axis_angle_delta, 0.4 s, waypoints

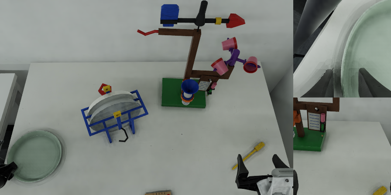R 190 -295 213, 94 -2 -34, -1 -100 2, 88. L 218 465 25, 61 -5 -79, 47 -78 41, 22. Camera -12 5 912, 50 0 -87, 0 -100 0

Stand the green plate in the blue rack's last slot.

right position: 0.0 0.0 0.0; rotation: 0.76 0.65 -0.06 0.1; gripper: 8.8
left position: 0.3 0.3 -0.1; rotation: 0.65 -0.50 -0.57 0.8; gripper: 2.1
